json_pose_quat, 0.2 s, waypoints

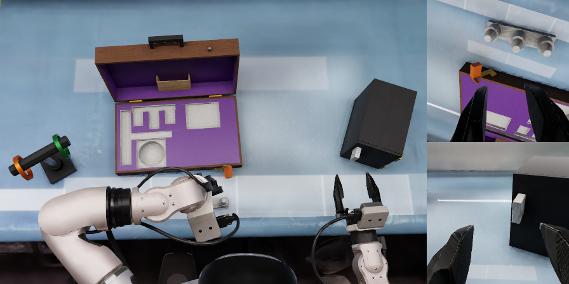R 249 -261 97, 100 6 -8, 6 -100 0, 59. L 228 52 110, 23 -14 -96, -30 93 -21, 35. Camera 98 33 940, 27 0 -96, 0 -100 0
{"right": {"position": [0.249, -0.261, 0.097], "rotation": [0.019, -0.735, -0.020, -0.678], "gripper": 0.059}, "left": {"position": [0.228, 0.052, 0.110], "rotation": [0.101, -0.161, 0.978, -0.090], "gripper": 0.035}}

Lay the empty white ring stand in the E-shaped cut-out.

{"right": {"position": [0.249, -0.260, 0.097], "gripper": 0.060}, "left": {"position": [0.220, 0.051, 0.100], "rotation": [0.109, -0.113, 0.986, -0.053], "gripper": 0.034}}
